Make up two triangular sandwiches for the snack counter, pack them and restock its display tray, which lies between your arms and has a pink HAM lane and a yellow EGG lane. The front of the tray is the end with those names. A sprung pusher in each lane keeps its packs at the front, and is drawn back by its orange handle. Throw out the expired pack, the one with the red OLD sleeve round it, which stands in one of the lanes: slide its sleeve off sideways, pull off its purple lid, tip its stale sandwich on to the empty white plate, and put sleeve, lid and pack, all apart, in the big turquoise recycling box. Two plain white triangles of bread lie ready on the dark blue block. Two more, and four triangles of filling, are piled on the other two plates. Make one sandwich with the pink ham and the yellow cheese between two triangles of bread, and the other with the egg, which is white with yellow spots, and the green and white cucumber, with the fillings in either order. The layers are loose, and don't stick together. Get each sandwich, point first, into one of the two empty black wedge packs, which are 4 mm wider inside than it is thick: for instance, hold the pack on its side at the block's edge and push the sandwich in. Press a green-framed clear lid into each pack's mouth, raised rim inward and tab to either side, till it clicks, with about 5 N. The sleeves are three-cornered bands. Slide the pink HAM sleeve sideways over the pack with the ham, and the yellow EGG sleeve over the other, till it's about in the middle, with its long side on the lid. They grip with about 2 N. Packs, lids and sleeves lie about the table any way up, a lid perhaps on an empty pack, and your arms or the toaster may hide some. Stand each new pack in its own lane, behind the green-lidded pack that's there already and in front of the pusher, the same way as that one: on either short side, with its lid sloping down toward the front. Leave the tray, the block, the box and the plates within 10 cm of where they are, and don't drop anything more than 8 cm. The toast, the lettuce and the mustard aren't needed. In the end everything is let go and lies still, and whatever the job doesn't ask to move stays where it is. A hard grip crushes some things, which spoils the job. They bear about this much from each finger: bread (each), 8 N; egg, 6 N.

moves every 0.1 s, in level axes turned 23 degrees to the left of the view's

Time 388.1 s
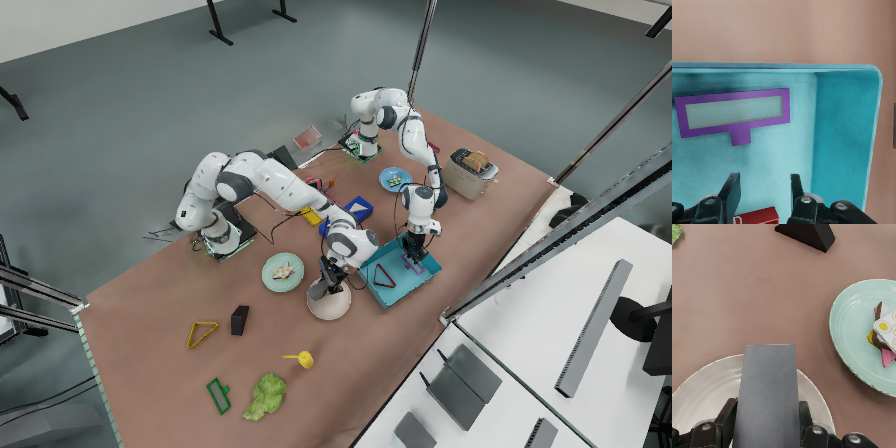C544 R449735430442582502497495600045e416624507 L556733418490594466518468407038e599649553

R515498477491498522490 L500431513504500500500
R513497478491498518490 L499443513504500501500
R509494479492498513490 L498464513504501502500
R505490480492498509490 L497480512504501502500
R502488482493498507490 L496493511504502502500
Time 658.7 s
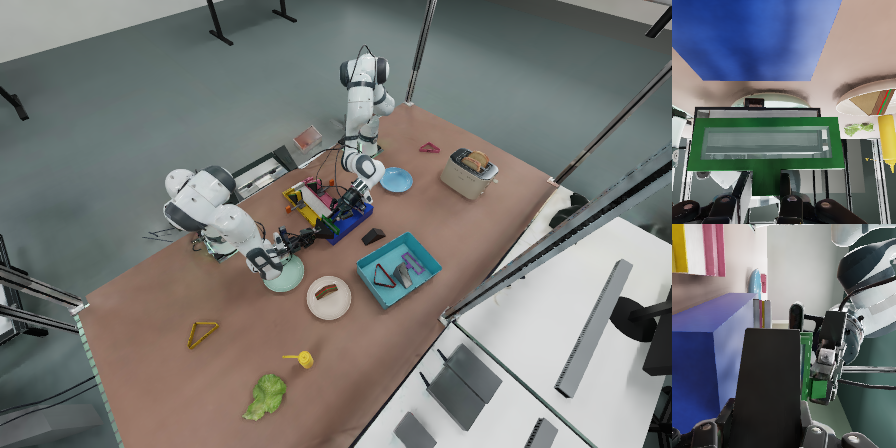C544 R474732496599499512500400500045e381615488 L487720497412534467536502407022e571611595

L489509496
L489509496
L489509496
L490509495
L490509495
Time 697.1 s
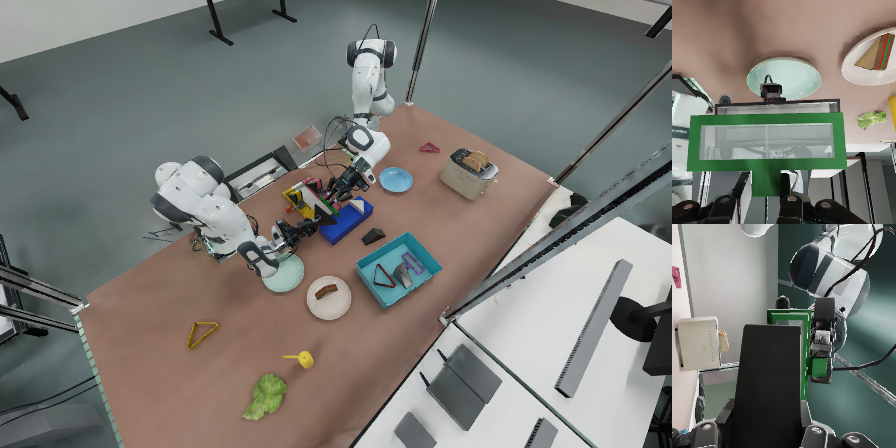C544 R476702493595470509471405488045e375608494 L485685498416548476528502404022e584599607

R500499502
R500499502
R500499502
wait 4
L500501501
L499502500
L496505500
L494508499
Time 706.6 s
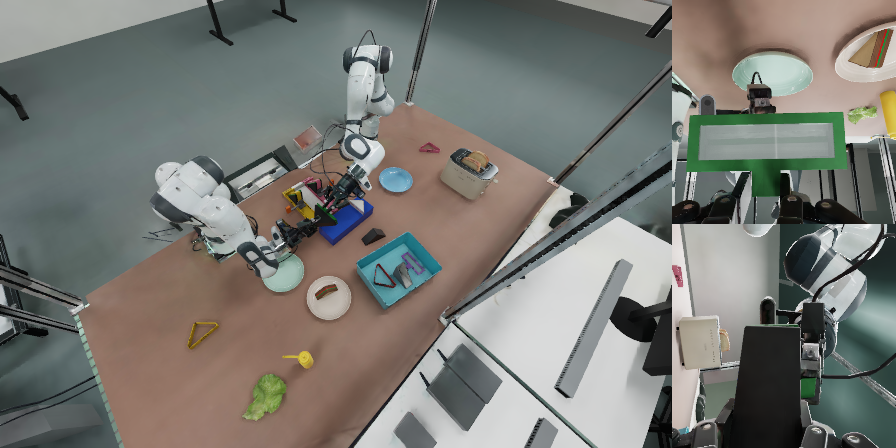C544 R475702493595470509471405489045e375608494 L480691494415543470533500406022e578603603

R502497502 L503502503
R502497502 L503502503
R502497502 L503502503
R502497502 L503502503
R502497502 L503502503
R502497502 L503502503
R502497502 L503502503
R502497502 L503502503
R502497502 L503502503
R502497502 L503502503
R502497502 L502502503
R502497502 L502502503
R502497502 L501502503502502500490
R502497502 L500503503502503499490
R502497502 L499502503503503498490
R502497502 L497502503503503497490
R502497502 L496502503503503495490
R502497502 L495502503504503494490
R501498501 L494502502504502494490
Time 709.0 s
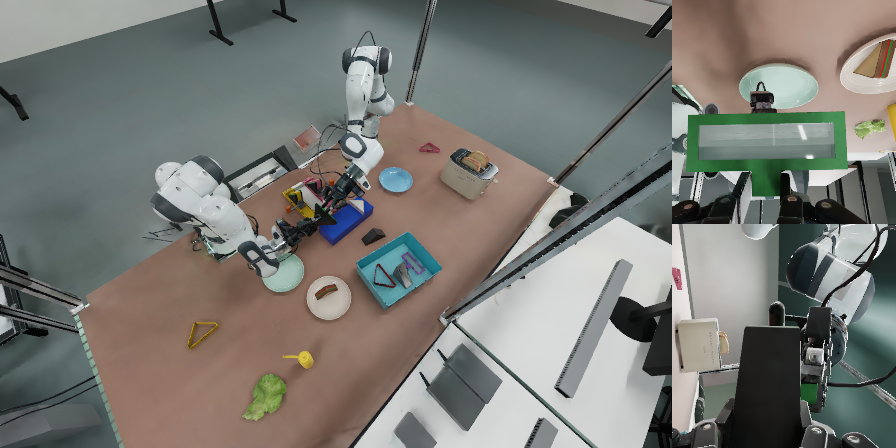C544 R476702494595470510471405489045e375608494 L478692494418552475530502405022e577604603

R500499498 L494501502504501495490
L494501502504501496490
L494501502503500497490
L494501502502499498490
L494501501500499499490
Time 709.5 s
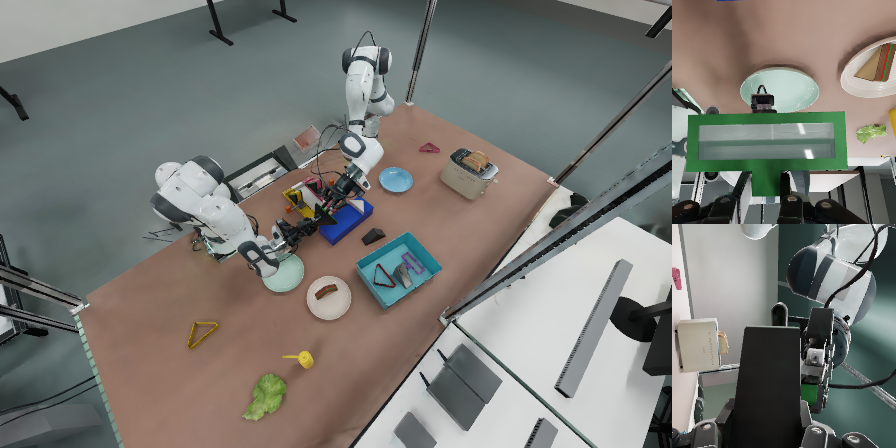C544 R476702494595470510471405489045e375608494 L478692494419554476530502405022e577604603

L495501501499498499490
L495501501
L495501501498499500490
L495501502499500500490
L495501503500500500490
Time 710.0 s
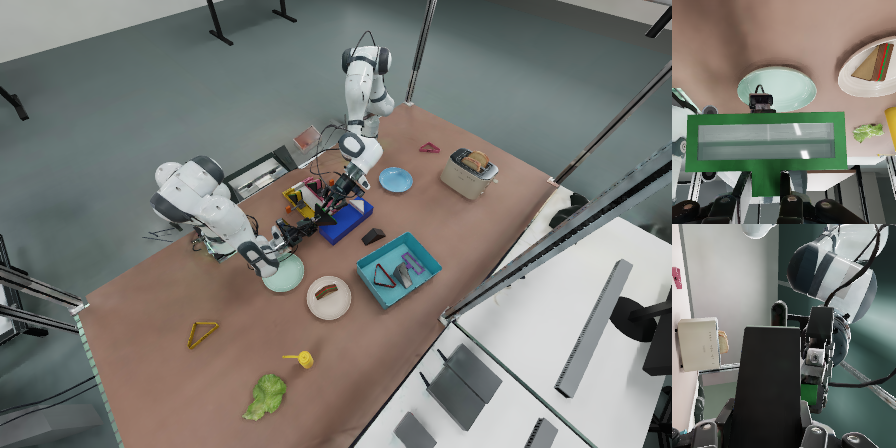C544 R476702493595470509471405489045e375608494 L478692494419553474531501405022e577604603

L495501503501501499490
L495501503
L495501503
L495501503
L495501503
L495501503
L495501503
L495501503
L495501503
L495501503
L495501503
L495501503
L495501503
L495501503
L495501503
L496500503
L497500503
R500499499500500500525 L498500502
R500499499500500500525 L498500502500500500490
R500499499500500500525 L498500502
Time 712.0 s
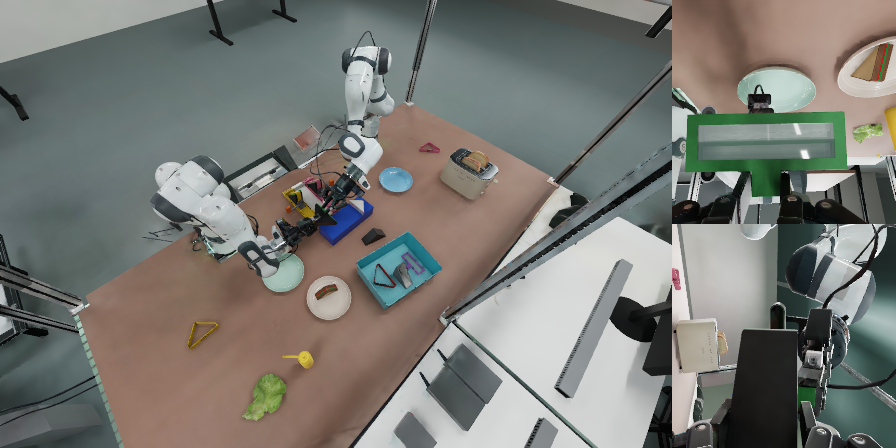C544 R476701495594469511470405488056e376608494 L478692493420554474531501405022e576604603

R500501498500501500520 L498499502
R495506490500503502506 L498496505
R492507484500504502500 L498491506
R486509482500504502500 L499491507
R480511482500503502500 L499491507
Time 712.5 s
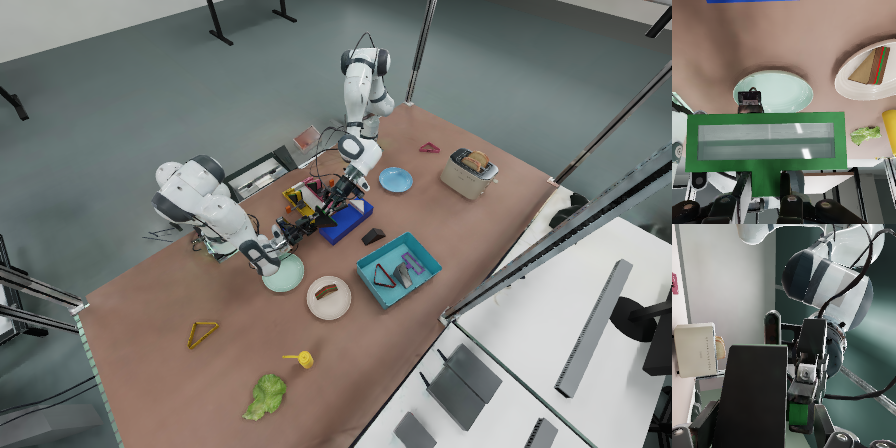C544 R477701495594468511470405488069e376608495 L478694492420554473532500405022e575605602

R469514482 L502491508
R460517480499502501500 L506491509
R446520476495499503514 L515492511
R437523475491496505514 L523494514
R425526472482491509514 L534503520501501504490
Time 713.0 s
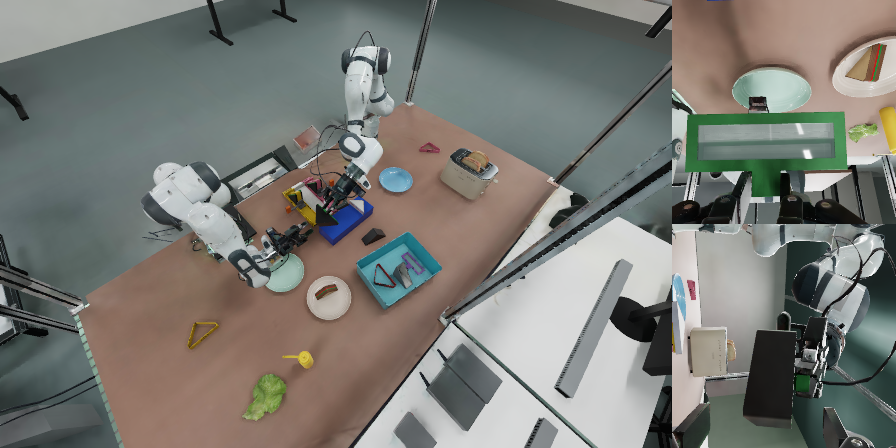C544 R460706490595473518474404494083e370608493 L480692493420553473532500405022e577604603

R417527470475486513500 L541510525500502506490
R412529468469482517500 L547520530498503509490
R411528468466481519500 L551527533497503510490
R411527469464480520500 L553530534497503512490
R411528471464479520500 L554531534497503512490
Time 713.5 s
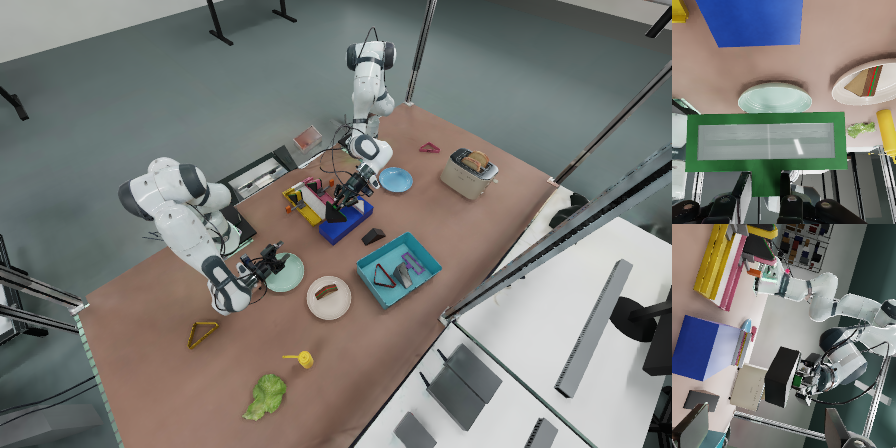C544 R427715481588504547490404526084e360604498 L495702499415544472531500405022e583601604

R411529472464478520500 L553529533497503513490
R410530472464478519500 L553528532496502513490
R409531471464478518500 L547526530496502512490
R407530471465478518500 L542526528497501511490
R406530471465478517500 L529526521498501508490
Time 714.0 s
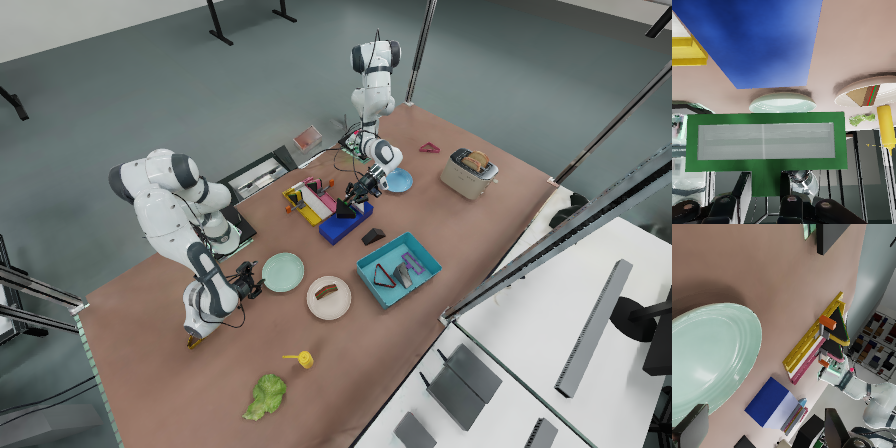C544 R394726471565549559498424565084e358599507 L513713508409531472529499404022e587601601

R406529472465478517500 L519528515499501506490
R406528473465478517500 L509529509500501504490
R406526474465478517500 L504531506
R406526477466478517500 L502528505
R407526481466477516500 L501525504
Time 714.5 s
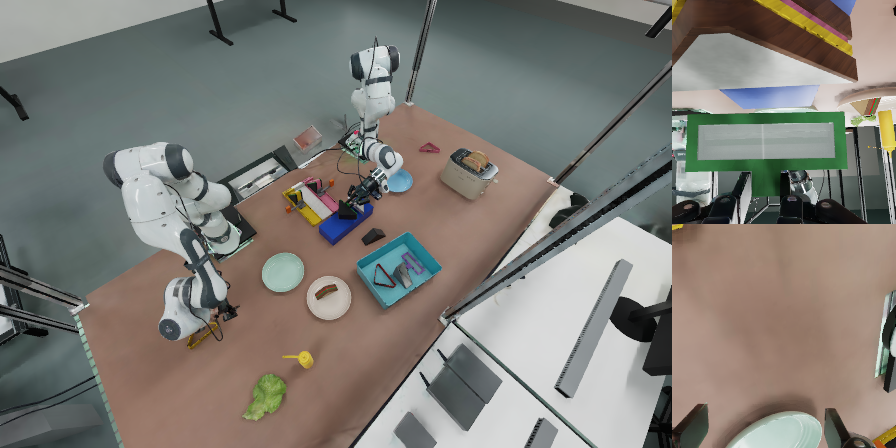C544 R362734459536582545490455589084e356596514 L516721510408528472529499404022e584604597

R407526483466477516500 L501517502
R407526485466476517500 L500511501
R415524488470478516500 L500506501
R424521491473480514500 L500504501
R446516497481485510500 L500503502
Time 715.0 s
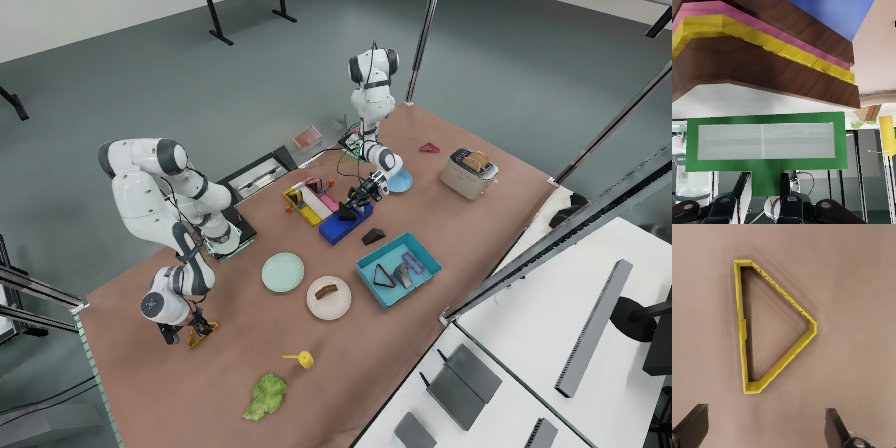C544 R327744449505600509467494594084e354594521 L516725510408528472529499404022e581605595

R462512500487490507500 L500503502
R478508504494494504500 L501504502
R487506505497496502500 L501504502
R491505506 L500503501
R492505507
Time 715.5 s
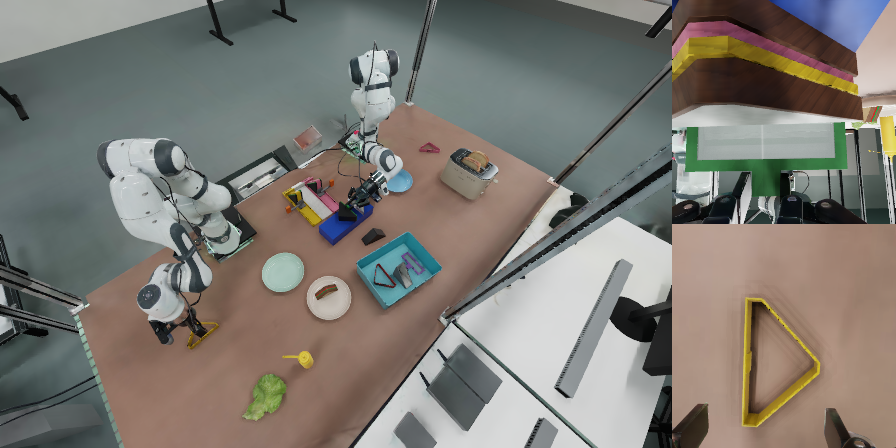C544 R321745447501600500461500592084e353594522 L516726511408527473528500404022e581606593

R492506508
R492506508
R493505508
R494504506
R497503503
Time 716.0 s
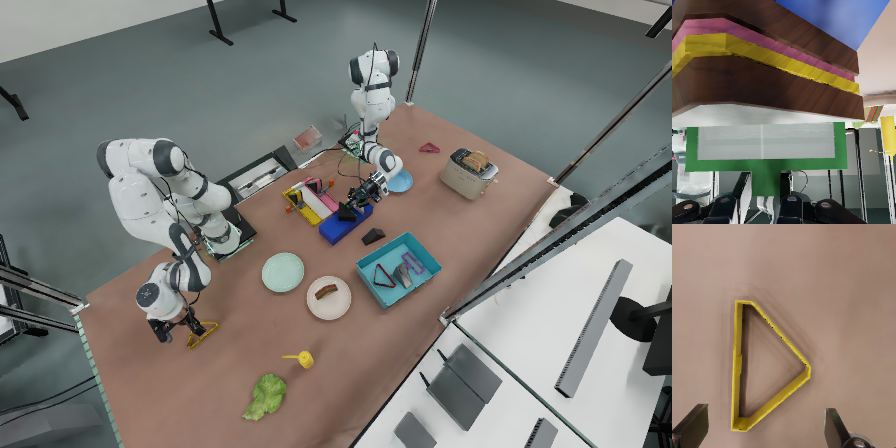C544 R319746449501600500460500592084e352594522 L516726511408527473528500404022e581606593

R499502500
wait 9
L500501501
L501502501
L500504501
R500499498 L500507501
R500499498 L500509501
R500499498 L500510501
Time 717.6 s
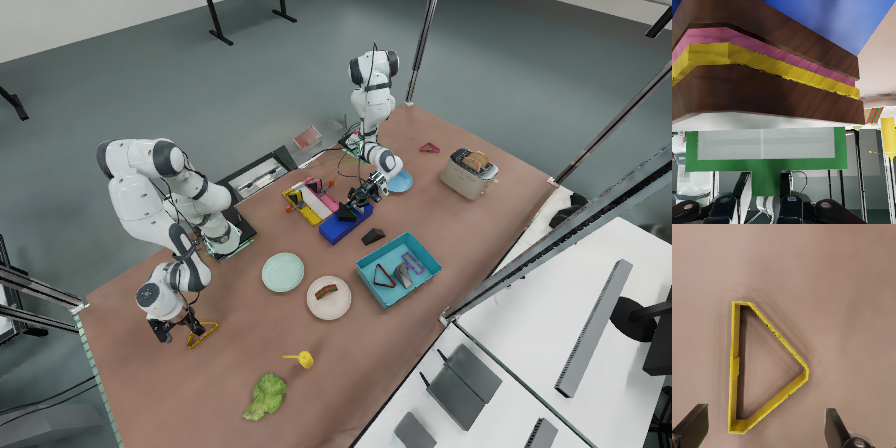C544 R319746449500600500460500592084e352594521 L516727511408527473528500404022e581606593

L500510500
L499509500
L499507499
L498505498
L498504498
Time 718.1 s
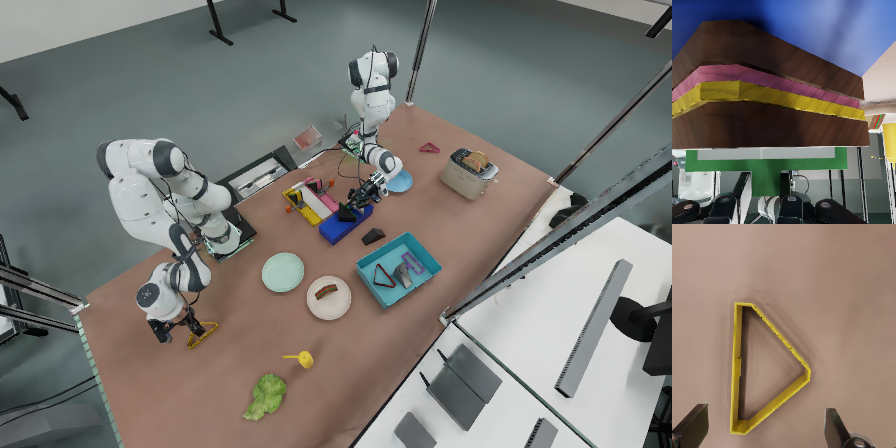C544 R319746449500600500460500592084e352594521 L517729512408528473528500404022e580607592

L498503497
L498502498
L499502498
L499502498499499501523
L500501498499499500523
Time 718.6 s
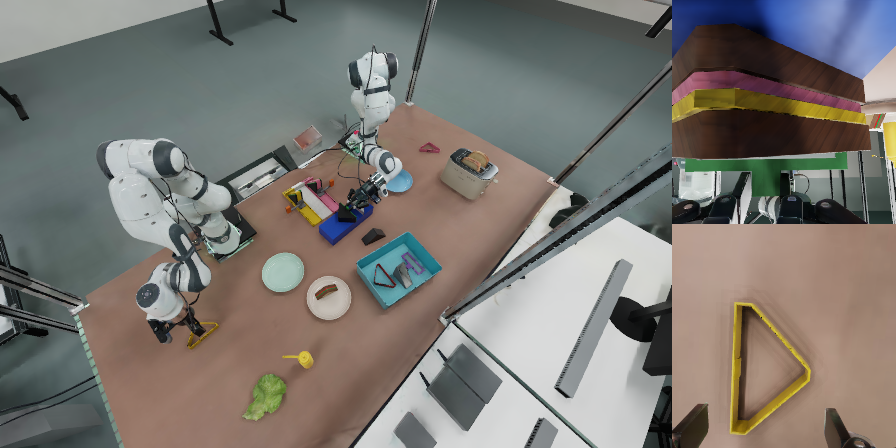C544 R319746449500600500460500592084e352594521 L516729511408527473528500404025e579608592

L500501498499499500523
L501501499500499500515
L501502500
L501502501
L502502501
L502502501
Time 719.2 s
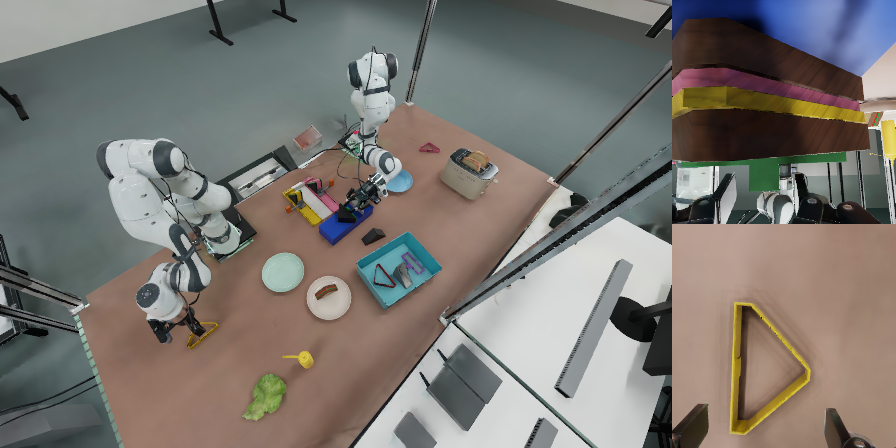C544 R319746449500600500460500592084e352594521 L516729511408527472528499404044e579608592

L502501501
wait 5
L501498501
L502495501
L503489502
L504483502
L505470503
L505458504
L505448505
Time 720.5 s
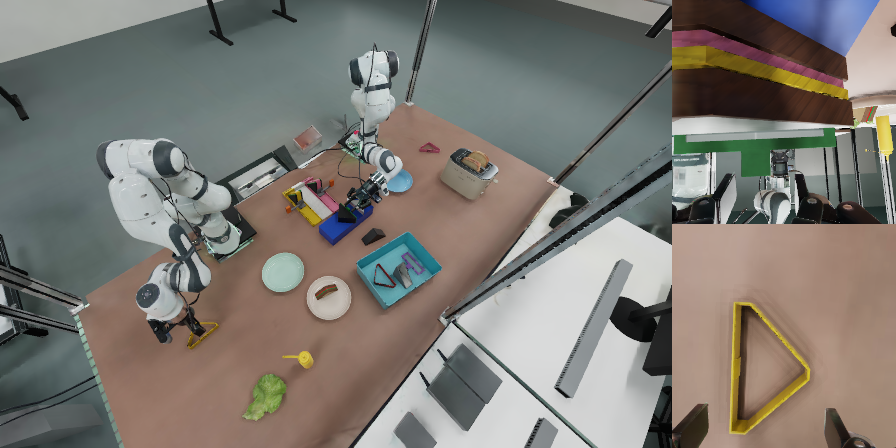C544 R319746449500600500460500592084e352594521 L517725509408527471530498405044e582606594

L505442508
L504448510
L503457512503502500500
L502472513503502500500
L501484512503502500500
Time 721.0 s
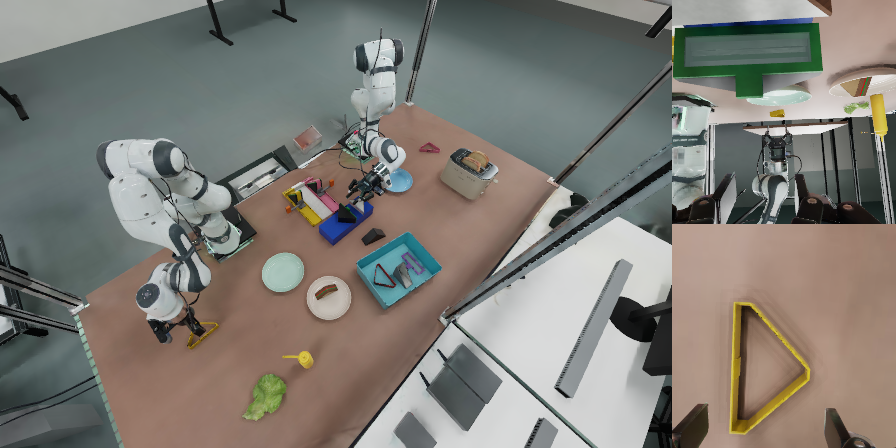C544 R319746449500600500460500592084e352594521 L518710509408525470530497405044e591599602

L500492511503502499500
L500496510503502499500
L499495509503502499500
L500494508503502499500
L500494507502502499500
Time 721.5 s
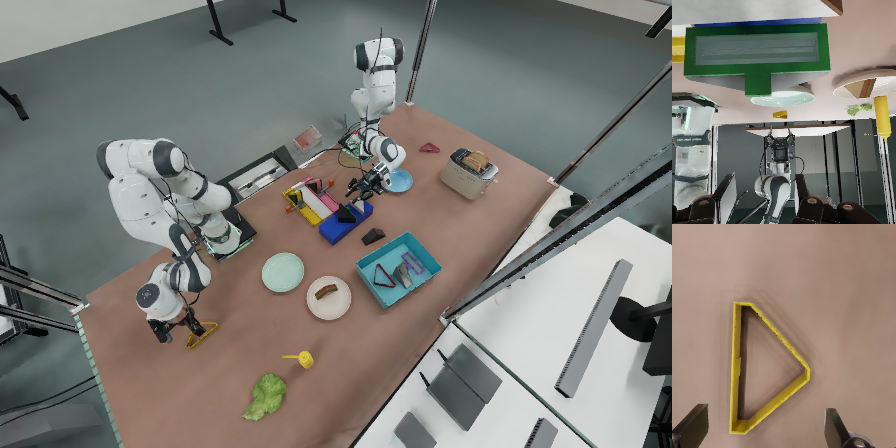C544 R319746449500600500460500592084e352594521 L517710510408527472529499404044e592599603

L500494505
L500495503
L500498502
hold
hold
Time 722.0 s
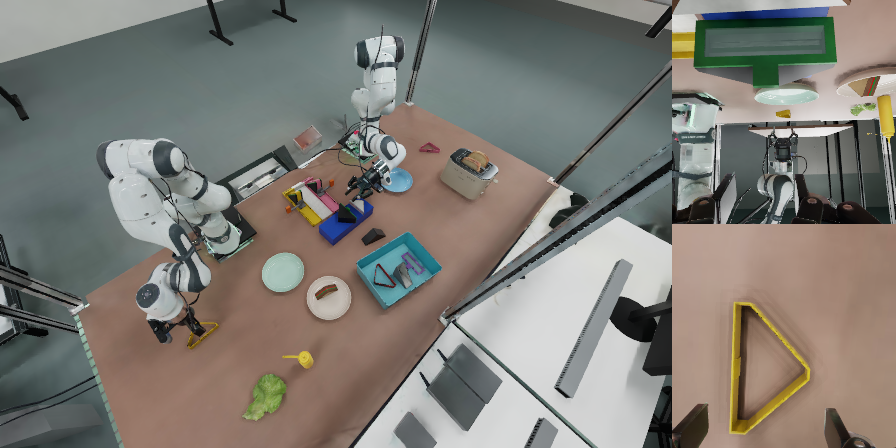C544 R319746449500600500460500592084e352594521 L518708512408527472528499404044e593598605

L500502499
L500502498
L500501498
L500501498
L500501498
L500501498
L500501498
L499503499498504497540
L498504499496508493540
L495507498492515485540
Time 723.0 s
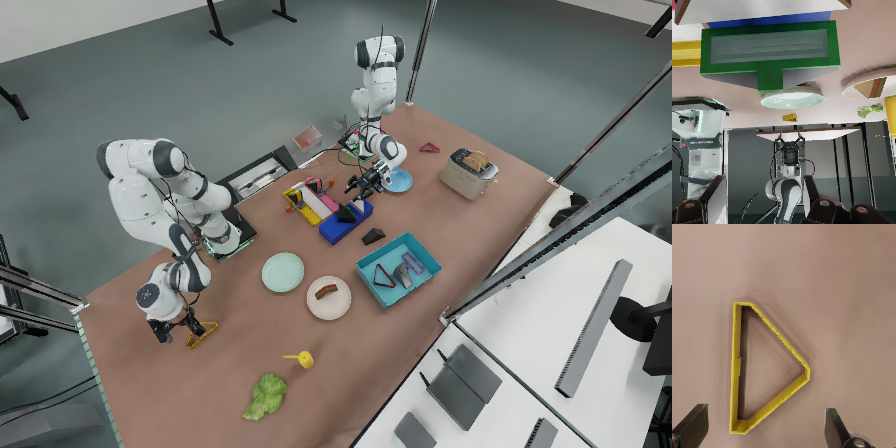C544 R319746449500600500460500592084e352594521 L518710513408531477523496403064e593598605

L493509497488521479527
L490510496486527473514
L487512496484530471500
L485514495483531469500
L484517495483532469500
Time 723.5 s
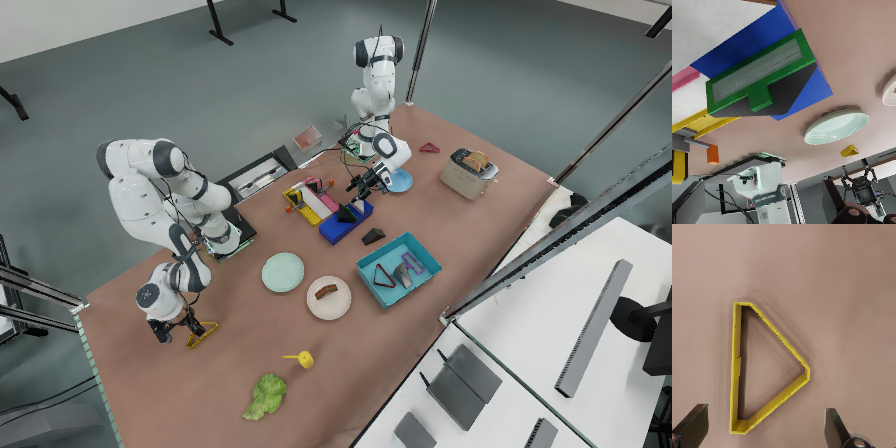C544 R319746449500600500460500592084e352594521 L517712515420559501481476405084e592598605

L484521496483532468500
L484523496483533467500
L484524495483533467500
L484524495484533467500
L485523495484533468500
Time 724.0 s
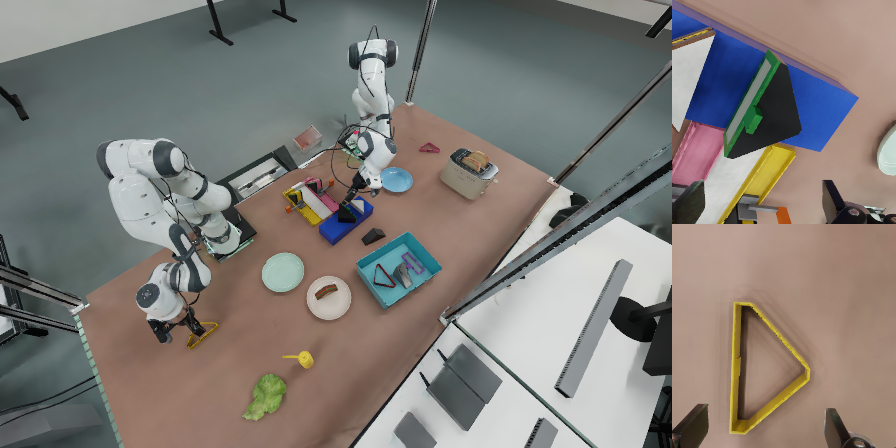C544 R319746449500600500460500592084e352594521 L514716516455589512433475430084e584600605

L486524495484533467500
L487523495485531469500
L488522495486529470500
L491519496490522477500
L494516497493516482500
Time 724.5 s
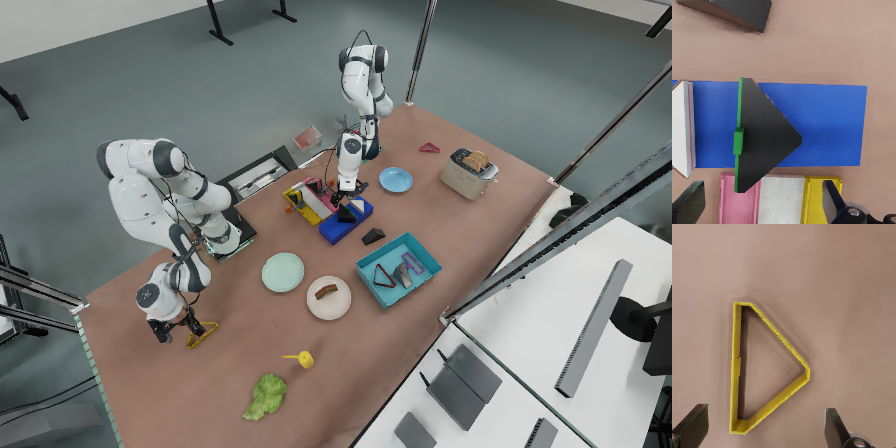C544 R319746449500600500460500592084e352594521 L509720515492600502407493464084e574604606

L499513497497509488500
L502510498500505492500
L503508499501502495500
L503507500502501496500
L502507502502501497500
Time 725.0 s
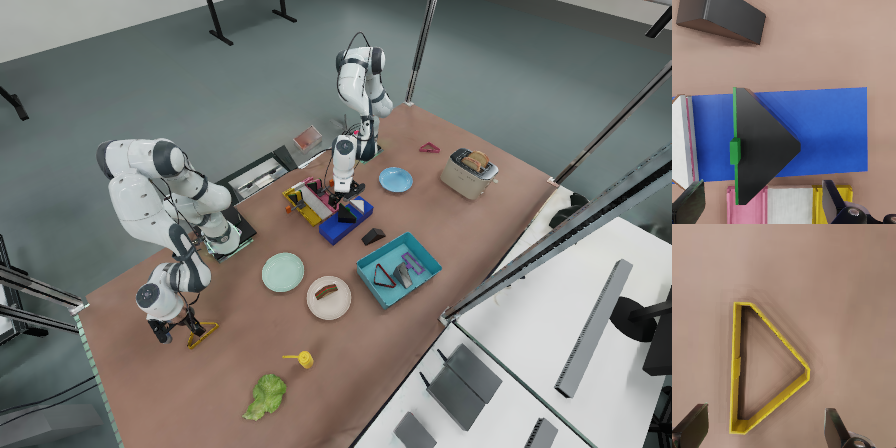C544 R319746449500600500460500592084e352594521 L509721514498600499405497469084e571605607

L501508503503501497500
L500507502502501497500
L499506500
L498504499
hold
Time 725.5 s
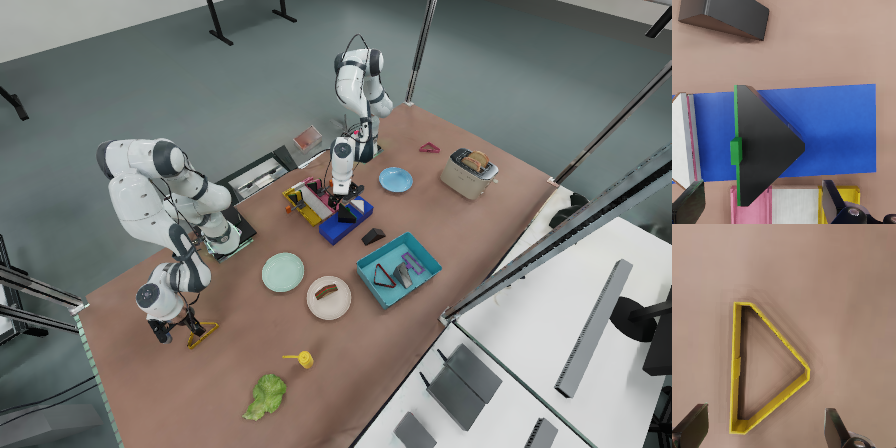C544 R319746449500600500460500592084e352594521 L509724514501600500405501470084e569607606

hold
L501498501
L501498501
L501498502
L500498502
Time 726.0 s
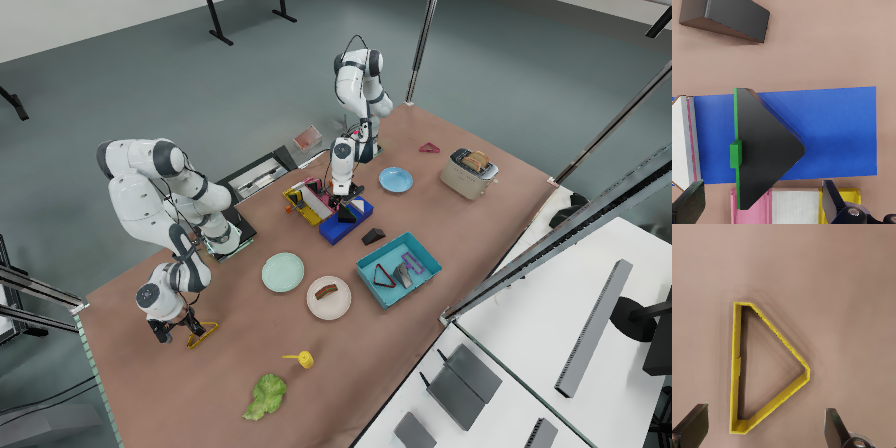C544 R319746449500600500460500592084e352594521 L510724514501600500405501470084e568607606

L499498503
L499499503
L500499503
L500499503
L500499502
L500499502
L501502500
L502505498
L504513494
L506519489
L507522487
L506524485
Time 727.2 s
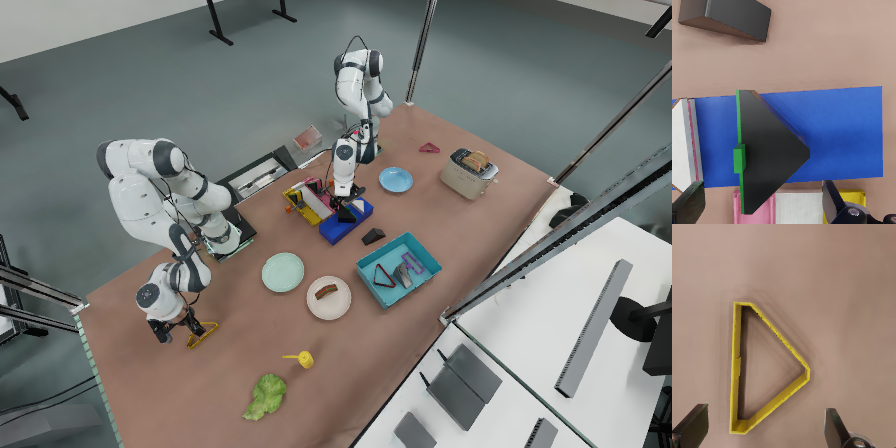C544 R319746449500600500460500592084e352594521 L511726513501600502405501470084e568607605

L502521486
L499518489
L496516491
L495515491
L496517491
